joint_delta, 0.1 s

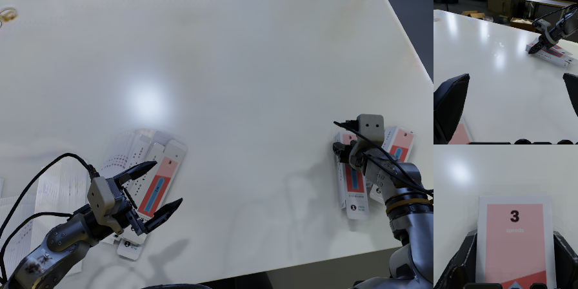R joints -35 -76 39 25 89 37 -1, 332 -368 12, 59 -10 -80, -19 -98 -1, 49. L joints -4 66 3 -44 -74 24 -18, 241 47 168, 49 -87 -8, -86 -50 10, 81. Camera 88 -28 653, 41 -5 -91, -11 -99 0

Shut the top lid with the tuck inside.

R502499499494504500494522 L500500500500500500500501
